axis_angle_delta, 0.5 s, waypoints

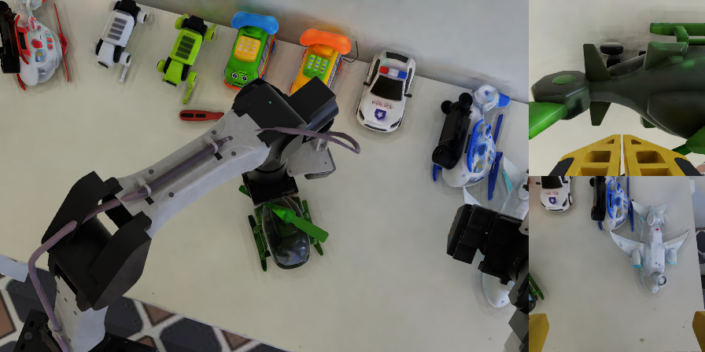R 272 -274 324, 48 0 -88, -2 -100 -2, 94. L 314 36 108, -3 2 -100, -83 -56 1, 0. Camera 42 -46 1061, 28 9 -95, 29 -96 0

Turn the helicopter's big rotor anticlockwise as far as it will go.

right position: 0.0 0.0 0.0
left position: -7.6 1.0 -0.2; rotation: -0.35 -0.36 -0.86 2.9
